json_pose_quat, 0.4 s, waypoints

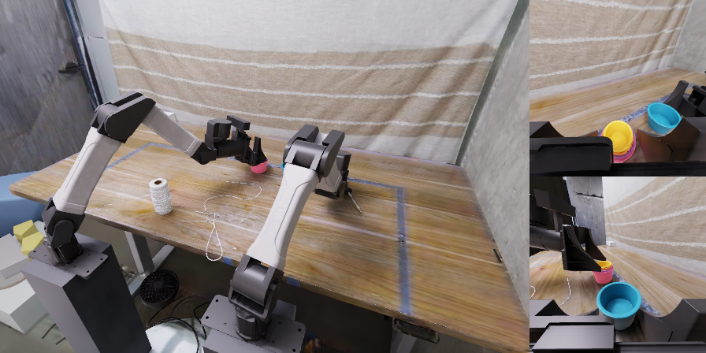R 546 -180 11, 43 90 -7, 90 -44 -3, 74. L 555 -37 59, 87 -45 -21, -46 -89 0, 74. Camera -293 -387 539, 80 30 -53, 35 -94 0
{"right": {"position": [0.546, -0.180, 0.011], "rotation": [0.370, -0.624, -0.381, -0.573], "gripper": 0.074}, "left": {"position": [0.555, -0.037, 0.059], "rotation": [0.148, 0.757, -0.184, 0.609], "gripper": 0.074}}

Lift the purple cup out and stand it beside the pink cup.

{"left": {"position": [0.554, -0.036, 0.056], "rotation": [0.147, 0.760, -0.185, 0.606], "gripper": 0.069}}
